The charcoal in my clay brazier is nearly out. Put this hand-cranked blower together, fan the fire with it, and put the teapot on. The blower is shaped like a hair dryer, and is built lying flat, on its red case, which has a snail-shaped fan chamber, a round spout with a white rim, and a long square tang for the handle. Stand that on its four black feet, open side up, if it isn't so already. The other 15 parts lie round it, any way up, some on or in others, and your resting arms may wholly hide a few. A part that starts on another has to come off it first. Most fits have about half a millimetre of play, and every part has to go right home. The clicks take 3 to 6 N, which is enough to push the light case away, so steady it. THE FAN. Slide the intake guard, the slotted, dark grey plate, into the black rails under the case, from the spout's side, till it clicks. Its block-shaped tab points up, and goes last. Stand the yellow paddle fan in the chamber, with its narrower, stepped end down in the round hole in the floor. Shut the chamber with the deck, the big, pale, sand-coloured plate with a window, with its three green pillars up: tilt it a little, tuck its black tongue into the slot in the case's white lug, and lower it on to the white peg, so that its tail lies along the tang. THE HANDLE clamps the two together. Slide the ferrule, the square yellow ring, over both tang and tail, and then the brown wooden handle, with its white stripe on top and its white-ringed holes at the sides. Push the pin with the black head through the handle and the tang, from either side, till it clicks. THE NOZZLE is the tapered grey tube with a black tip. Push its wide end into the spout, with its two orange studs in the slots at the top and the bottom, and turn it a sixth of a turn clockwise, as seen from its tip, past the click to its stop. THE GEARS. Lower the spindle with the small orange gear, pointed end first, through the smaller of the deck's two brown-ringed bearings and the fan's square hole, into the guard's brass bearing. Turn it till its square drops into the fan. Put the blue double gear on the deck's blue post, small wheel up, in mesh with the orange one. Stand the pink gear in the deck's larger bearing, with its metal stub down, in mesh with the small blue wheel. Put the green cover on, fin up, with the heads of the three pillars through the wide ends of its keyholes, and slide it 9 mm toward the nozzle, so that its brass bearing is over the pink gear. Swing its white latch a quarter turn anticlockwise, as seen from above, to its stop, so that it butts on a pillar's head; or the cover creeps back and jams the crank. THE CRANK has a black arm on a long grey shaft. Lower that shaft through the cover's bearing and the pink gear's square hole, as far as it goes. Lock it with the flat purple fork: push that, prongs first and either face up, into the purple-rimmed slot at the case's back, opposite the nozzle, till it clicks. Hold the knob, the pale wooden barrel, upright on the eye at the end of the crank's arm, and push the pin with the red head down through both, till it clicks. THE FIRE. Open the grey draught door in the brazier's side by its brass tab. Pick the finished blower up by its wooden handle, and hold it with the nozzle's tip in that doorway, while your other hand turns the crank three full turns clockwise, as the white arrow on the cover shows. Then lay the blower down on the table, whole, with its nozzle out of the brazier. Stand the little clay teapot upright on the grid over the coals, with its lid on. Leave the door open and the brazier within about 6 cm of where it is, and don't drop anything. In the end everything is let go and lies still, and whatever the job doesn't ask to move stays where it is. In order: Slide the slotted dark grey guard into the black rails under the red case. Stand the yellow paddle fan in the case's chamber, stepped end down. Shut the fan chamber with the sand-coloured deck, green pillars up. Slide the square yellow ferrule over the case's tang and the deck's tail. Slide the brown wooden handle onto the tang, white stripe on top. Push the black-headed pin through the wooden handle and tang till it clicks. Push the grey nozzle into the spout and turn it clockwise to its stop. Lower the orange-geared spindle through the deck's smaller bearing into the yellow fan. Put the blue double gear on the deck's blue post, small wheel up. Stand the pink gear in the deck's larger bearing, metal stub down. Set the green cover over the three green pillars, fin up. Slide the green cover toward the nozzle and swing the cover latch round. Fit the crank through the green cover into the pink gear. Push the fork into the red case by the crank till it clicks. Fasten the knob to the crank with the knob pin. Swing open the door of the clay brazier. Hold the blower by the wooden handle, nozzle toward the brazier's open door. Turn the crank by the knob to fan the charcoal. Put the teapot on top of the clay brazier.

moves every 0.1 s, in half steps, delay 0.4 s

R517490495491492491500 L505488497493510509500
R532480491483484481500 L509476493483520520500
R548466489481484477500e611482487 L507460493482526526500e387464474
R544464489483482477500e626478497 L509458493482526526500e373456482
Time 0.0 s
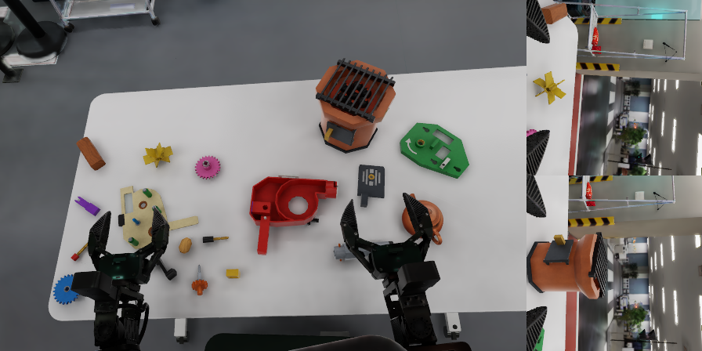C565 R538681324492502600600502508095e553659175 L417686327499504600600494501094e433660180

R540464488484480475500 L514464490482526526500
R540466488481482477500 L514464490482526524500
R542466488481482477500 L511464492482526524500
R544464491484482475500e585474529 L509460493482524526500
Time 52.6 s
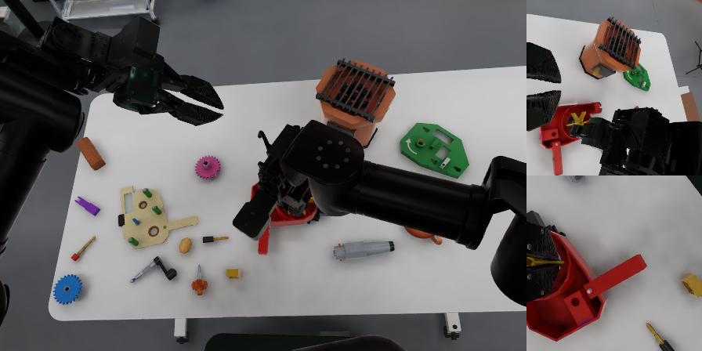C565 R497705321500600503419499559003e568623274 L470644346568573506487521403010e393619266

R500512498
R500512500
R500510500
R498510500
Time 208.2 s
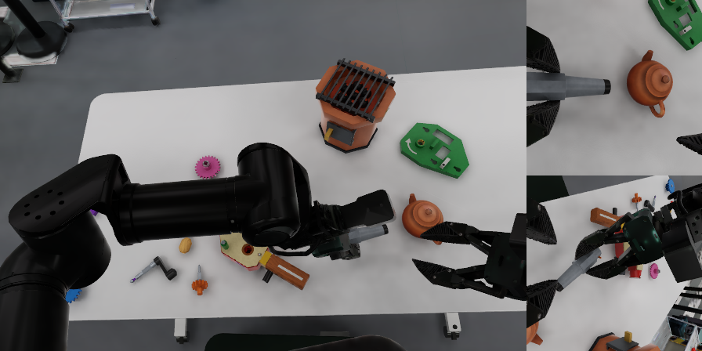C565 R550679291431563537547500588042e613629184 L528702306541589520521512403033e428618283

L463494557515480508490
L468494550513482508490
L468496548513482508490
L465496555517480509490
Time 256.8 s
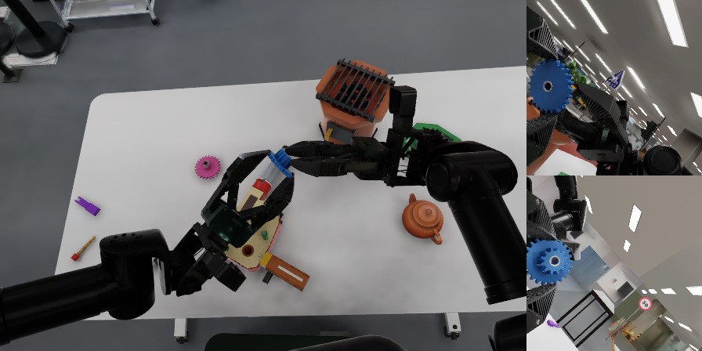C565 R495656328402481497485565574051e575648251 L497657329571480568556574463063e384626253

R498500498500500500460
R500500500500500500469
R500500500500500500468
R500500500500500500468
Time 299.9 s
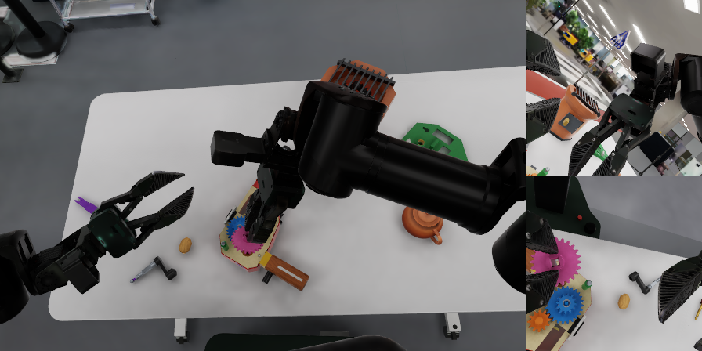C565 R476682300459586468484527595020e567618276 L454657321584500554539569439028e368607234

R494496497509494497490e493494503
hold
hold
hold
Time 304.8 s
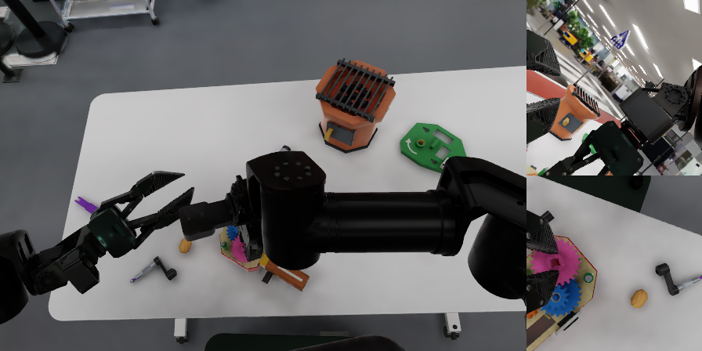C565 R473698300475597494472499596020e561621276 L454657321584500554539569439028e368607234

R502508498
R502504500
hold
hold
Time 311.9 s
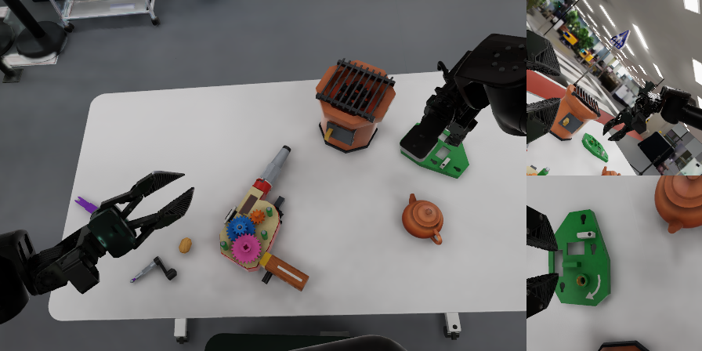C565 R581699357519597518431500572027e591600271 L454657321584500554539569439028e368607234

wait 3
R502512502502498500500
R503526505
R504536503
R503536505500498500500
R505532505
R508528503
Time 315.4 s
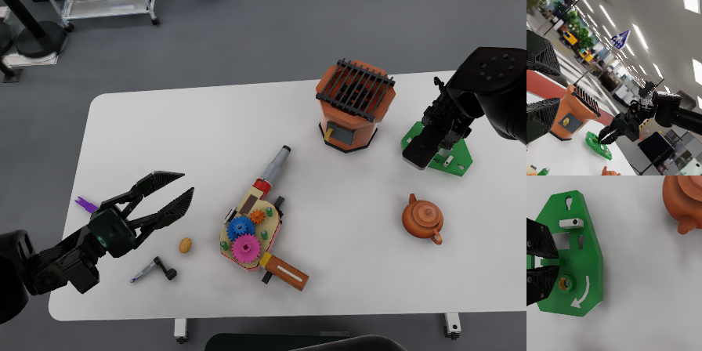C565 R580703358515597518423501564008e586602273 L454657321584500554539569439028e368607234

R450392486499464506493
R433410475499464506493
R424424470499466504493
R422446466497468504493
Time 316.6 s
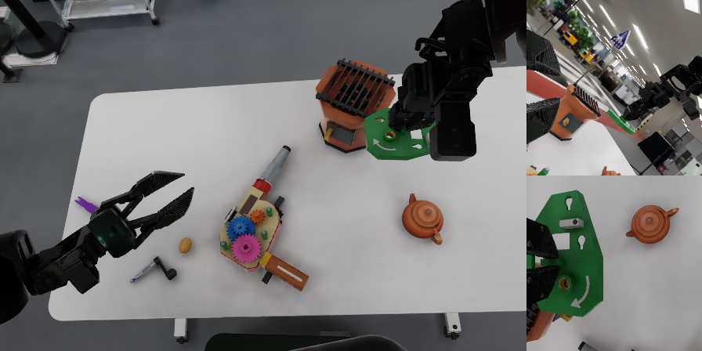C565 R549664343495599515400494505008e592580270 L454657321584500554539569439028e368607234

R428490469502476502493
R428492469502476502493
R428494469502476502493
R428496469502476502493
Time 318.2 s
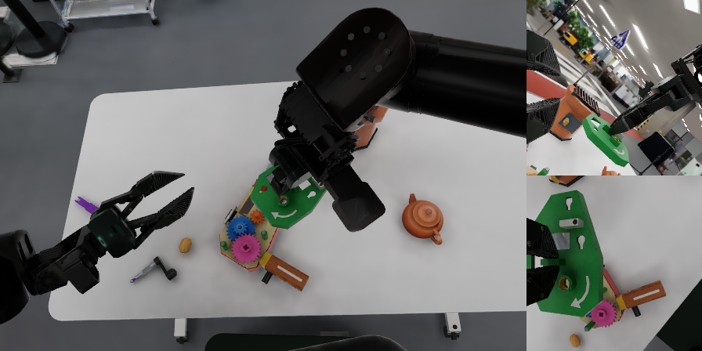C565 R493665317483598513420494440008e572580279 L454657321584500554539569439028e368607234

R449548474504478501493
R455554475504478501493
R463554480504480501493
R474548486504484501493e481542503
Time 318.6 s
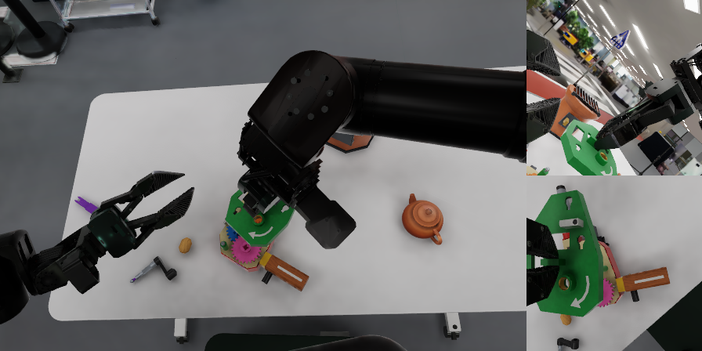C565 R481671311482597514430497428008e563583281 L454657321584500554539569439028e368607234

R483540489502488500493e488538502
R484530487500492502493
R487516494
R492514497502498500493
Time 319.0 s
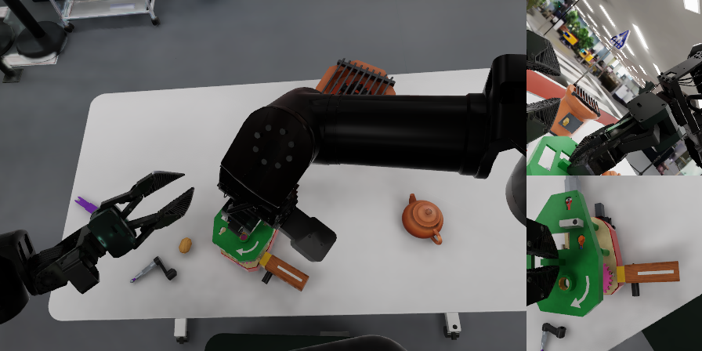C565 R474682308480597515441500419008e558589283 L454657321584500554539569439028e368607234

R494516499
R496518497
R498516498
R498514500500498500493
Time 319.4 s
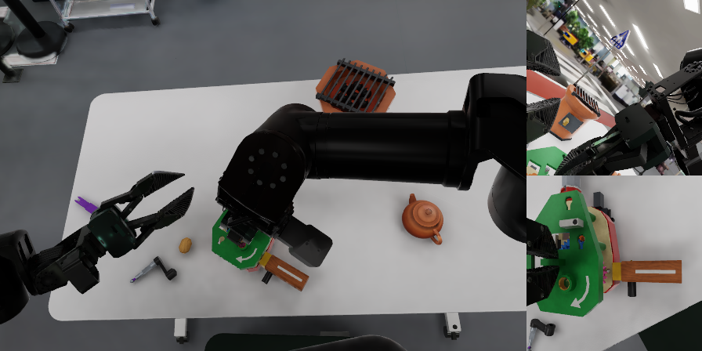C565 R472686306479597514444500417008e556594283 L454657321584500554539569439028e368607234

R498514500
R498512500e498522498
R498508500e500520498
R496502499
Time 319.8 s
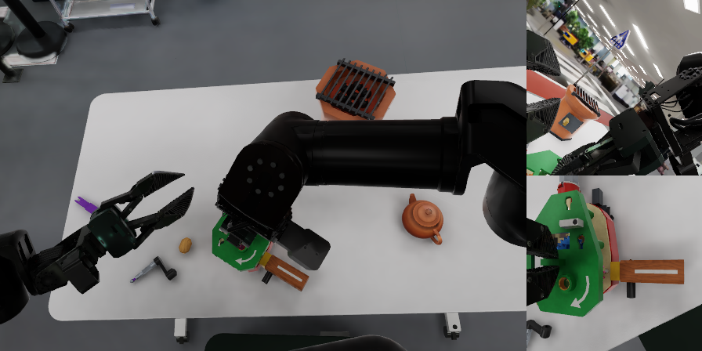C565 R472690306479597515445501416008e555596283 L454657321584500554539569439028e368607234

R497496504
R498496502
R498496502
R498496502
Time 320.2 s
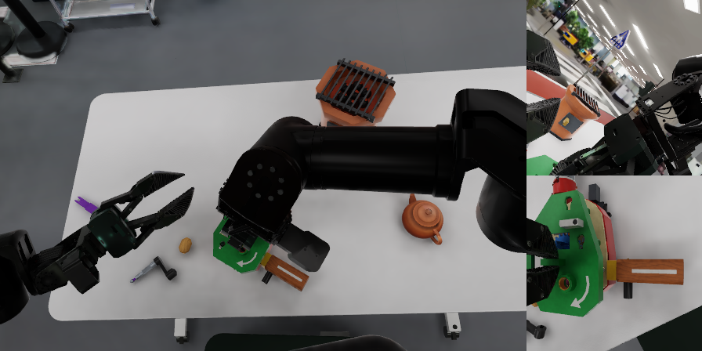C565 R472692306479597515446501416008e555599282 L454657321584500554539569439028e368607234

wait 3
R499500504500500502493
R497500508499502504493
R499500506
R501500504
R502506502
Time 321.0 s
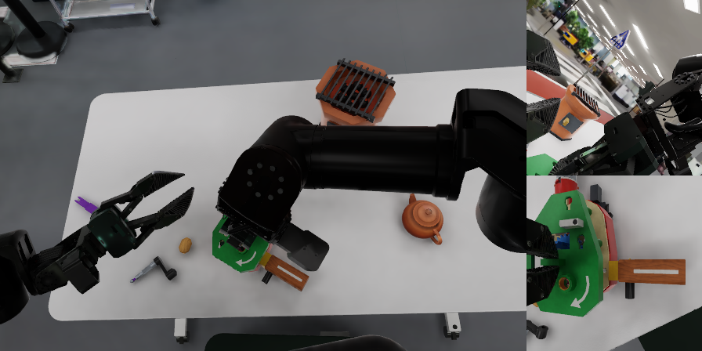C565 R471692306478597515446501416008e555599282 L454657321584500554539569439028e368607234

R500512502
R502514500
R502514500
R502516498
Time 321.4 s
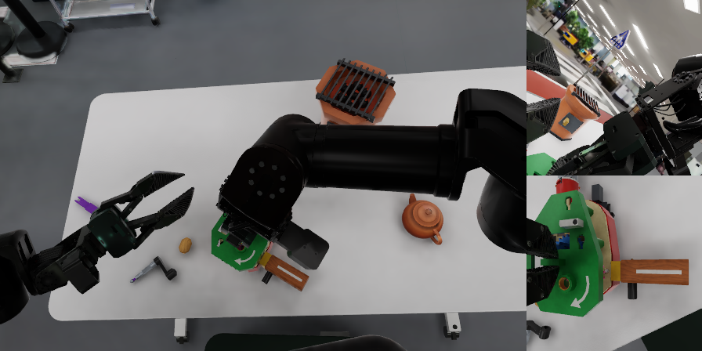C565 R471692307477596515445500416008e556599282 L454657321584500554539569439028e368607234

R502514498
R500516498
R500516500e499522496
R502514498e501522496
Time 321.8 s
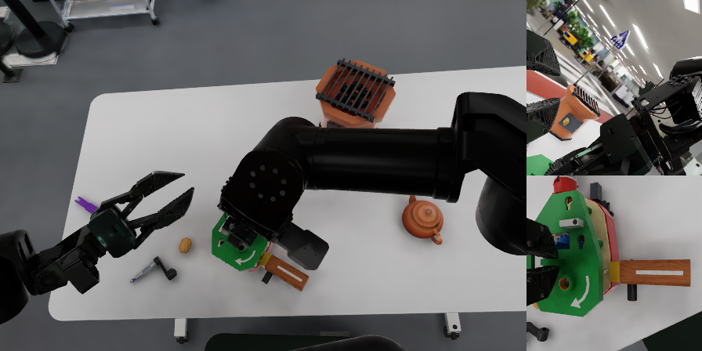C565 R471694307477596515445500417008e555601282 L454657321584500554539569439028e368607234

R500506498
hold
hold
hold
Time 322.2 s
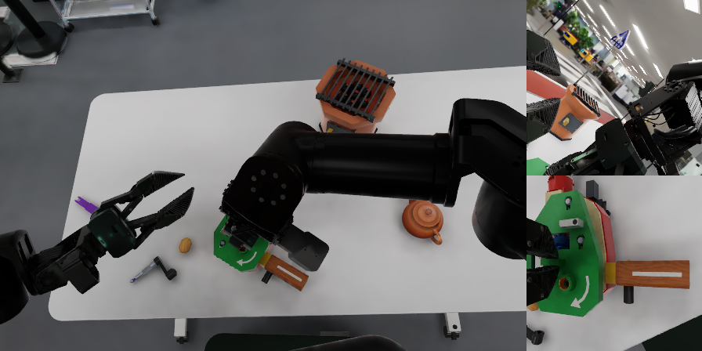C565 R471696307477596515445500416008e555602282 L454657321584500554539569439028e368607234

R502502500500500498514
R502502500500500498508
R503488496500500498506
R505474493
R509450495
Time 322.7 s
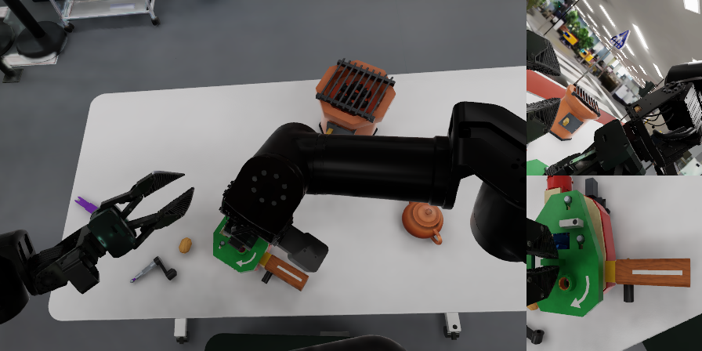C565 R471697307477596515445500417008e556603282 L454657321584500554539569439028e368607234

R512436498
R506454501
R500482502
hold
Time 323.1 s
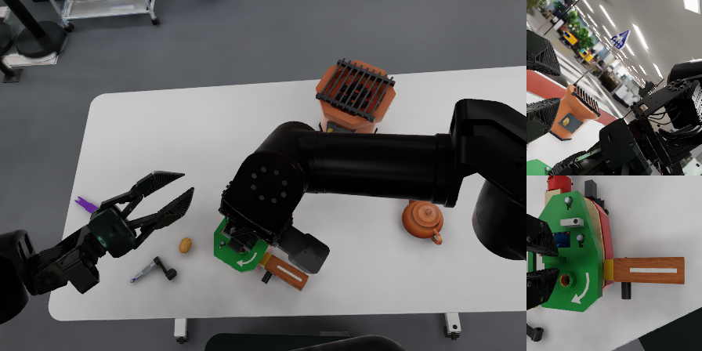C565 R472692305479597514445500417015e556602282 L454657321584500554539569439028e368607234

hold
hold
R512476502
R522450501
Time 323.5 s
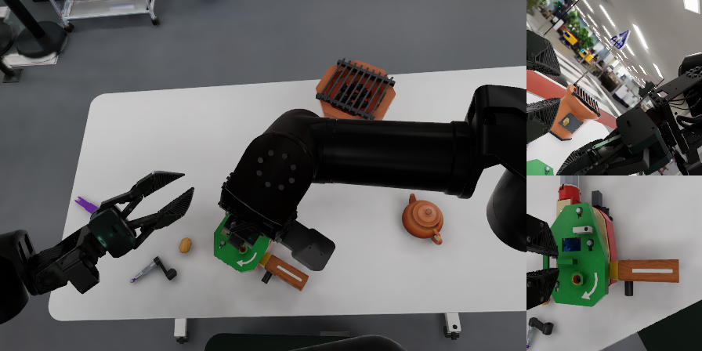C565 R473687305478596515445500417015e559597282 L454657321584500554539569439028e368607234

R545462513
R562488520
R568506519
R565508514
R567510514
R565512514
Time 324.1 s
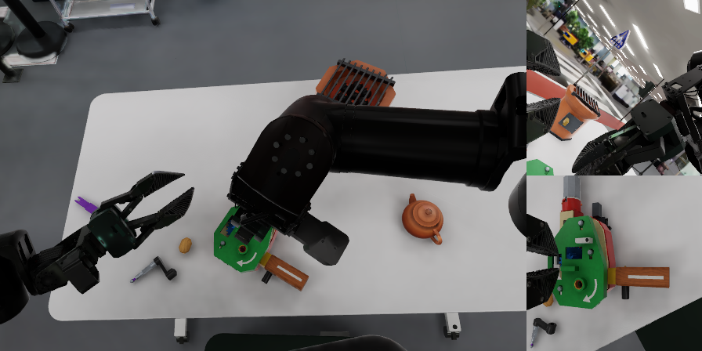C565 R481681307479596515445501417015e565595281 L454657321584500554539569439028e368607234

R564512516
R565512514
R561510513
R535506507
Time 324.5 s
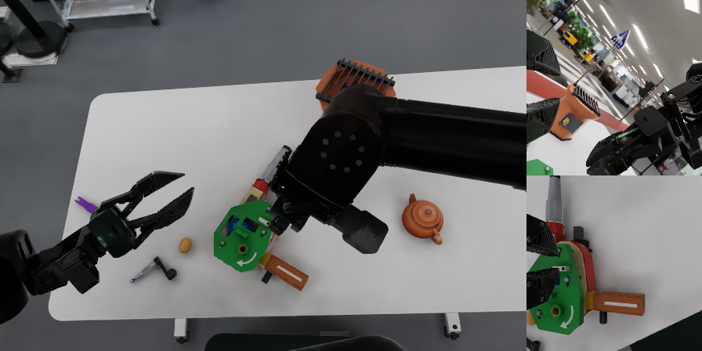C565 R495683310479596515445501417015e576596278 L454657321584500554539569439028e368607234

R529504507
R529504507
R533506507
R524504504
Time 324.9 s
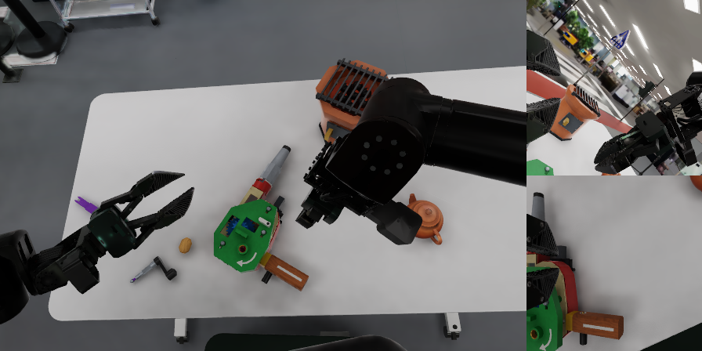C565 R505685313479597515445501417015e584596275 L454657321584500554539569439028e368607234

R518504503
R516502504
R514502504e511490494
R514502504
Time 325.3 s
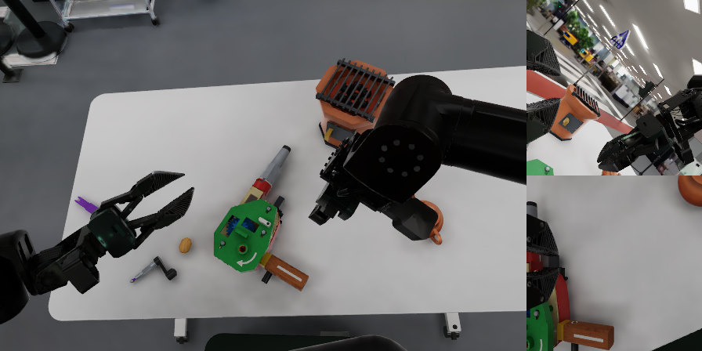C565 R512686314479597515445501417015e588596273 L454657321584500554539569439028e368607234

R516502504
R516504502
R508502501
hold
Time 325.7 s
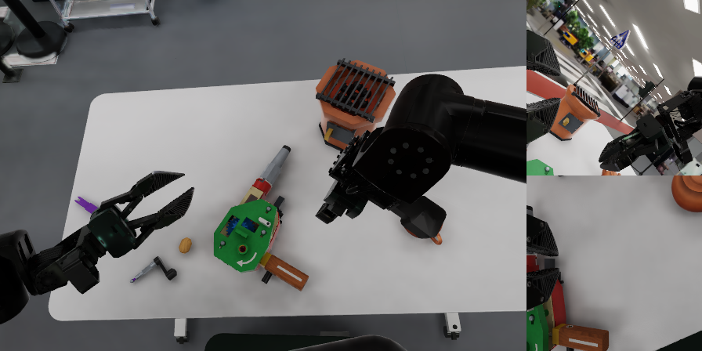C565 R514686315478596515445500417015e590596272 L454657321584500554539569439028e368607234

hold
hold
L500476500
L500450500
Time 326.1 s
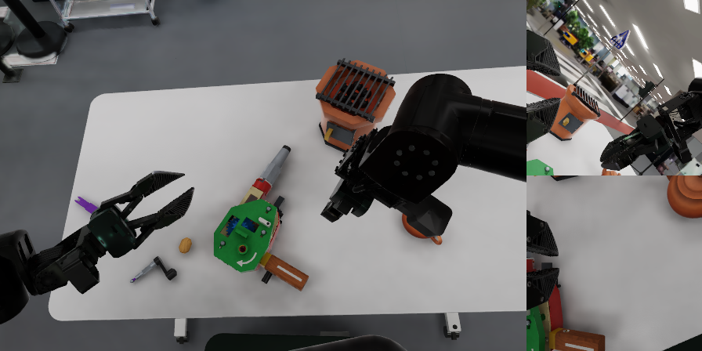C565 R516687316478596515445501417015e591595272 L454657321584500554539569439028e368607233

L502432500
L504432501
L504458501
L504482501
hold
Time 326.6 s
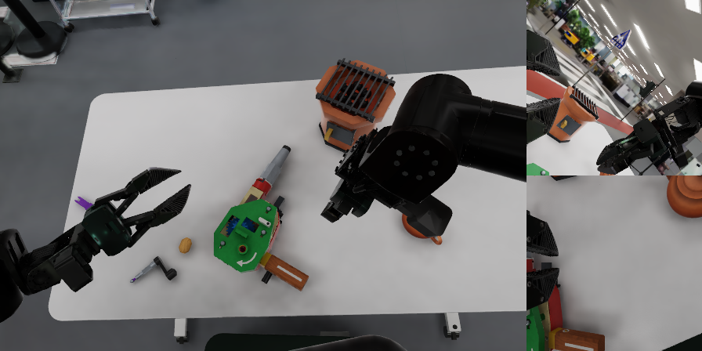C565 R516687316478596515445501417015e591595272 L454650321584500554539569439028e367604230

hold
hold
hold
L502502502500502502500e502502502
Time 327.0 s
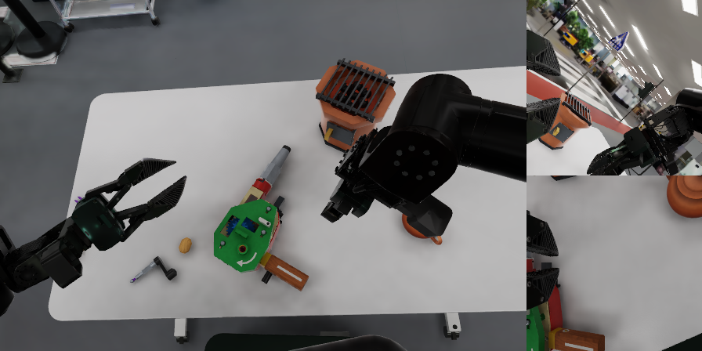C565 R516687316478596515445500417015e591595272 L454645321584500554539569439028e366602228

L509512505497504506500e503504509
L516528513495506509500e505510519
L524540518490510513500e510514530
L529552523487512516500e512516538
L535558524485516520500e515516547
L539564522483520522500e520516554
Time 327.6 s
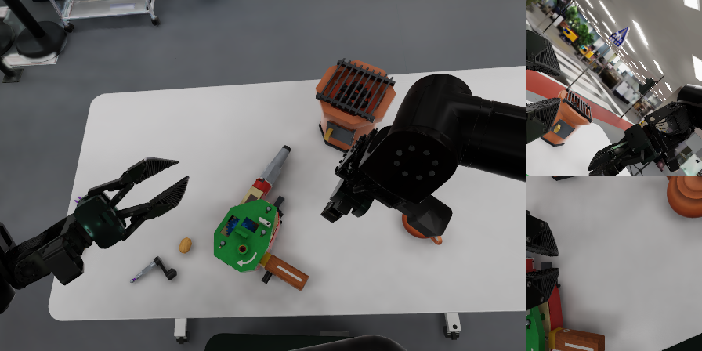C565 R516687316478596515445500417015e591595272 L456647322586504552535569437028e367602230

L539564522480520525500e523514558
L540564518478522527500e527510561
L539558512476524527500e533506564
L533554507473526528500e536502566
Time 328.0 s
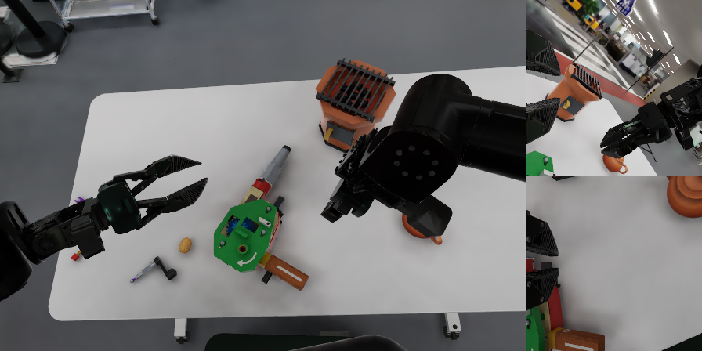C565 R516687316478596515445500417015e591595272 L464659325589521540517565426028e370605238

L528544500473526530500e538496567
L523532495473526528500e543490565
L518520489473528528500e545486564
L510512487473526528500e545484560
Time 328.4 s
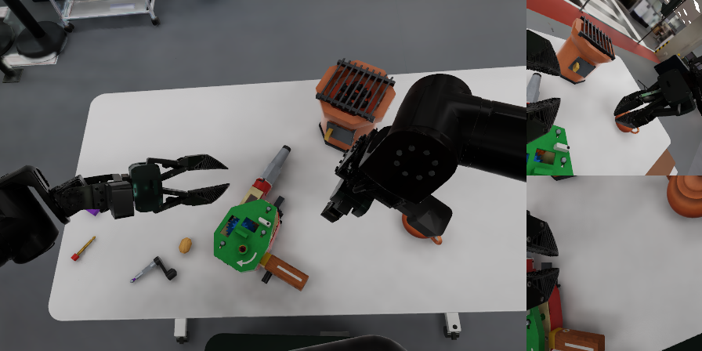C565 R516687316478596515445500417015e591595272 L471672327588545517491551414028e376607251

L508498487474524524500e544480553
L502492484476522523500e543478547
L498486484479520521500e538478540
L496482485481516519500e534480531
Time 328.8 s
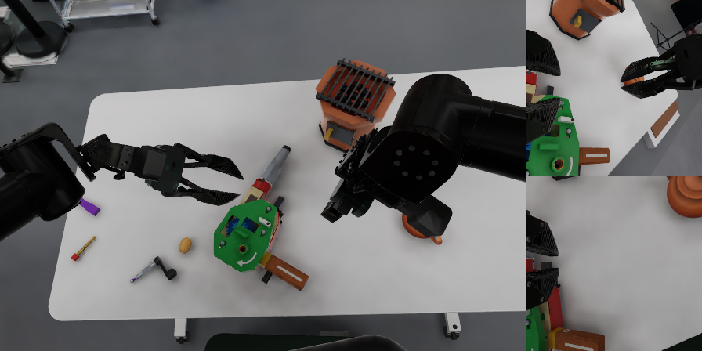C565 R516687316478596515445500417015e591595272 L475677323577562489465528411028e384604263

L498482490485514516500e529482525
L497486491490510511500e522486517
L498492498495504507500e513492510
Le505498505
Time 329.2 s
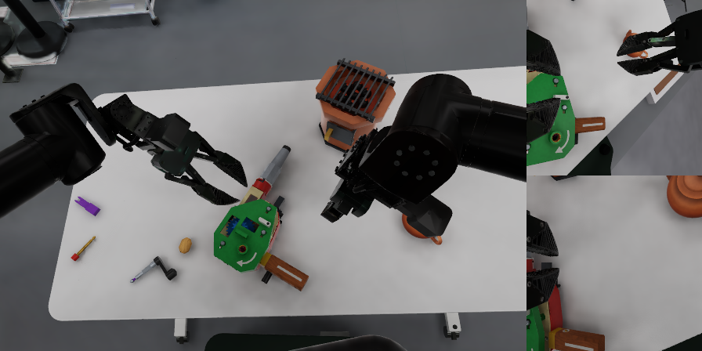C565 R516687316478596515445500417015e591595272 L475674319564569467449506414028e391601271

hold
hold
hold
hold
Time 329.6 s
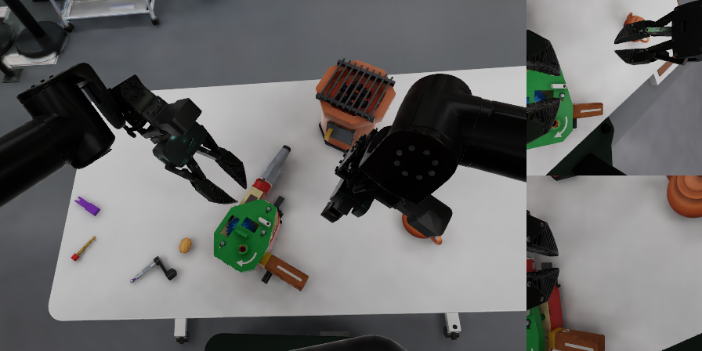C565 R516687316478596515445500417015e591595272 L475672317559571461445499416028e395599274

L498528500
L498550500
L498558498
L499546496
L503534494
L507528493
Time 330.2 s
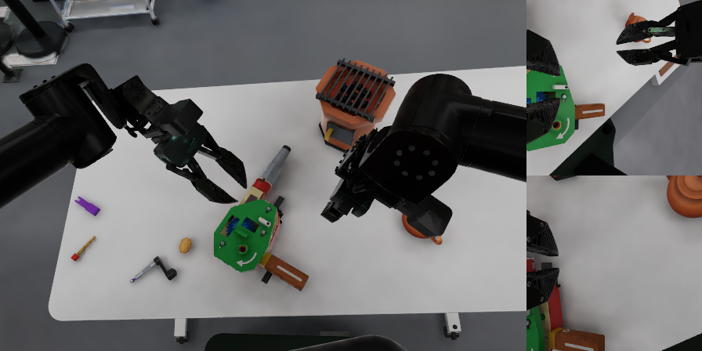C565 R516687316478596515445500417015e591595272 L475675318559571461445500416028e396600274

L509524491
L507522493
L505518493
L505518493
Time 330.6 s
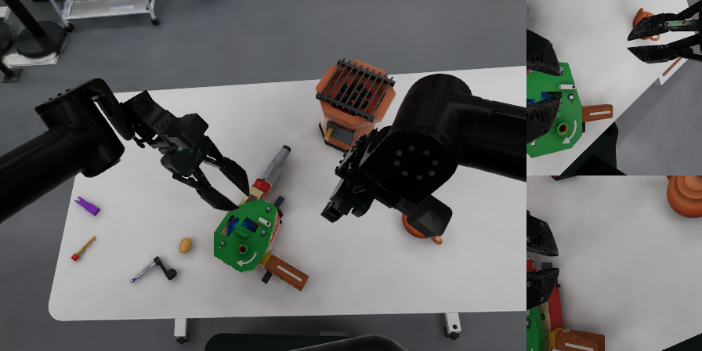C565 R516687316478596515445500417015e591595272 L476682317559571461445500416028e397604275

L505518493
L507518493
L503512494
L501506496
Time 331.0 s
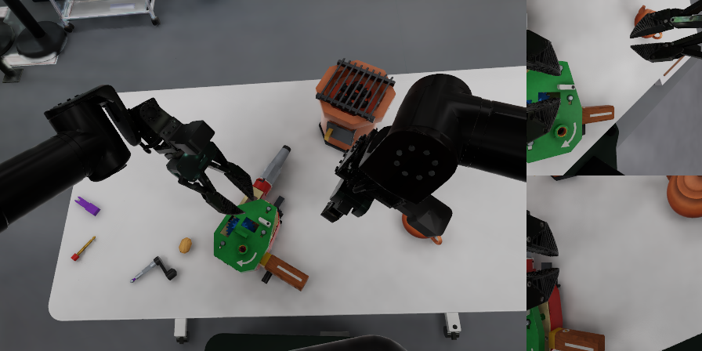C565 R516687316478596515445500417015e591595272 L477685317559571461445500416028e398605275

L498504498
L500504498
L500504498
hold
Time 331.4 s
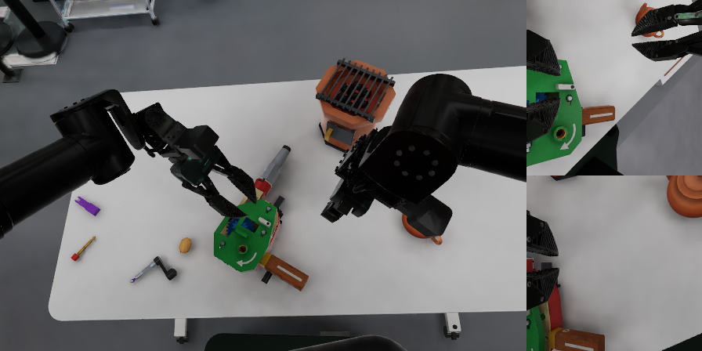C565 R516687316478596515445500417015e591595272 L478687316559571461445499416028e399606276

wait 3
R493504509497514506530
R485508520492530511530
R482512526490536513524
R480512527490534513510
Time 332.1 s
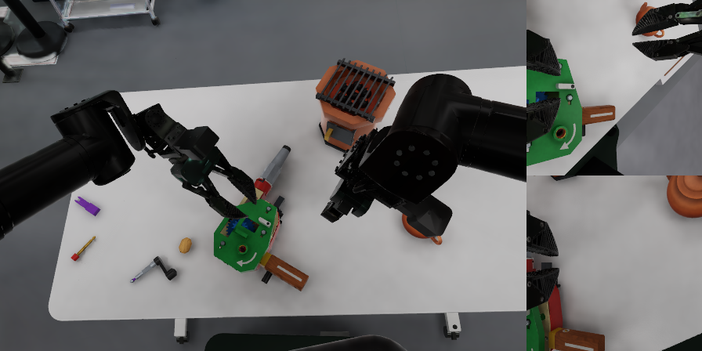C565 R516687316478596515445500417015e591596272 L478688316559571461445499416028e399606275

R478512527492534513500
R480512527492534511500
R480512523490534511500
R478512525490534513500
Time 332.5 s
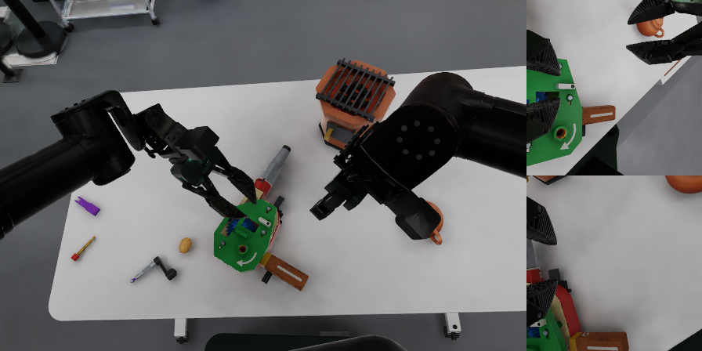C565 R513688320474595514428490431043e590599272 L478688316559571461445499416028e399606275

R478512525490534513500
R480512523490534513500
R480512523490534513500
R480512523490534513500
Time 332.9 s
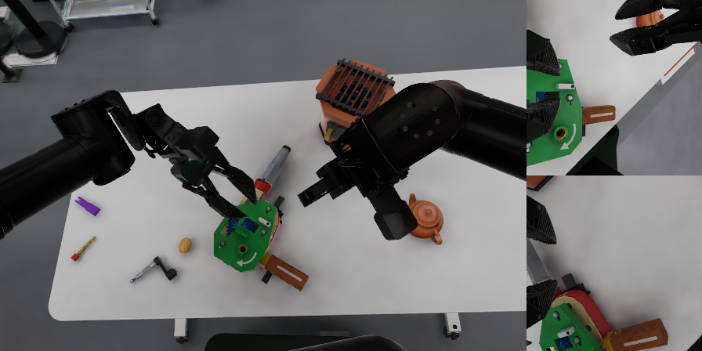C565 R508690325469594516415480452043e588603272 L478688316559571461445499416028e399606275

R478512523490534513500
R478512523490534511500
R476512523490534511500
R476510523490534513500
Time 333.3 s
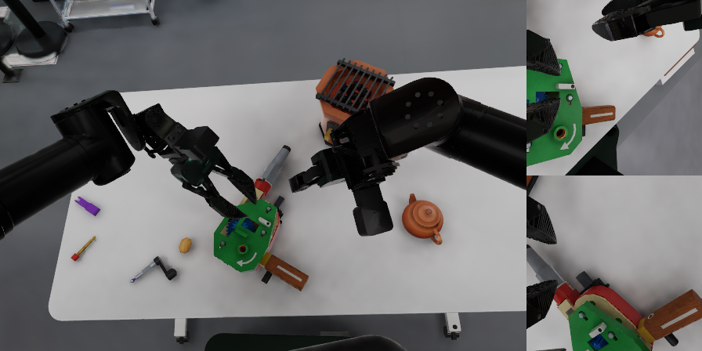C565 R505692331465592517408469476043e587607272 L478688316559571461445499416028e399606275

R479512521490534513500
R479512521490534513500
R475512520490534513500
R477512521490534513500
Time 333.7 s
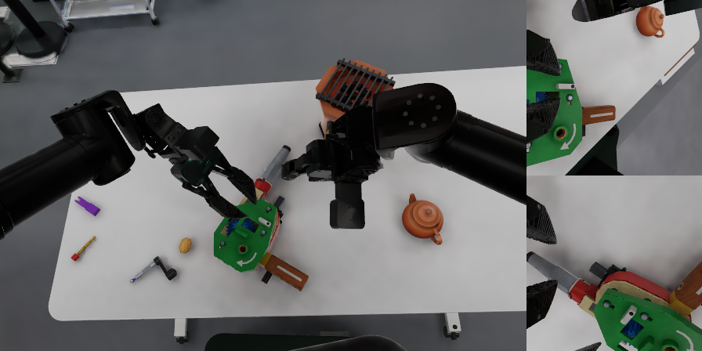C565 R500694336462590520408461502043e586612271 L478688316559571461445499416028e399606275

R477516519490534513500
R477516517490532513500
R483512507493518509500
R487512504495510505500
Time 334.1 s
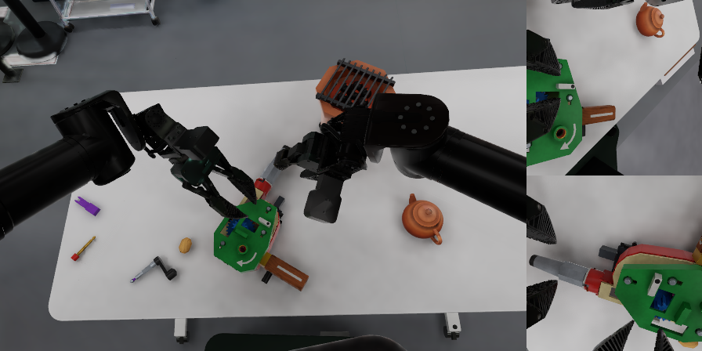C565 R497696341460588525416454527043e584617270 L478688316559571461445499416028e399606275

R491514507497508504500
R488514502498506502500e489502504
R490512502498506502500e491500505
R491512505
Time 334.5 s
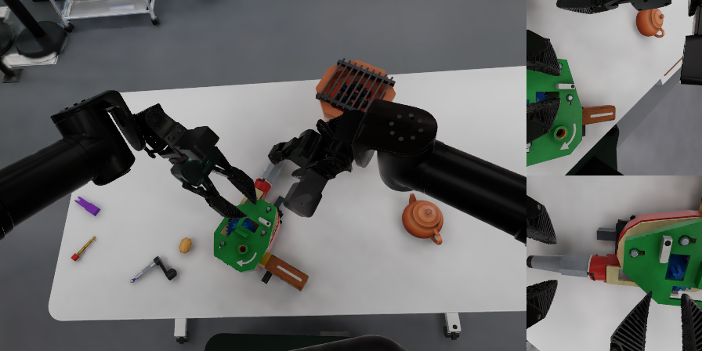C565 R494699344459587527423451541043e582621270 L478688316559571461445499416028e399606275

R491512505500504502500
R491512503498506502500
R494510497
R496504497
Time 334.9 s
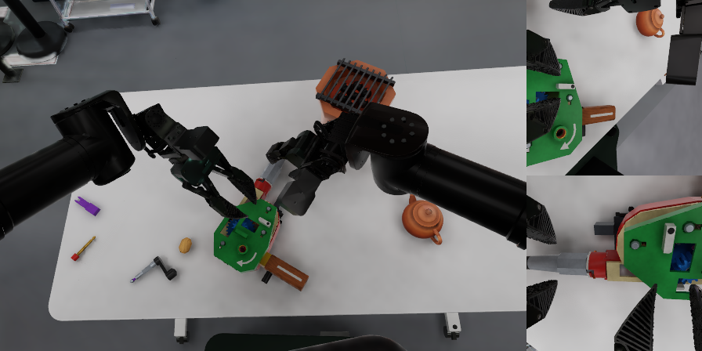C565 R492701346459587528426450546043e580622270 L478688316559571461445499416028e399606275

hold
hold
R496500497
R496500497
